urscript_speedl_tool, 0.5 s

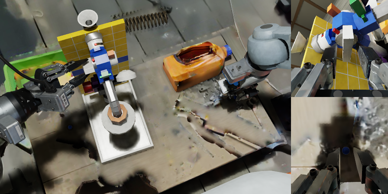R 279 969 403, -1 100 0, -39 0 92, 22. L -137 693 360, 70 28 66, 20 81 -56, 29. Camera 984, 0 92 38, 100 0 0

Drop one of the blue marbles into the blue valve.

speedl(in_tool([0.000, 0.000, 0.002, 0.00, 0.00, 0.00]), a=5) # right
rq_move(255) # right
speedl(in_tool([-0.001, 0.000, 0.003, 0.00, 0.00, 0.00]), a=5) # left
rq_move(255) # left
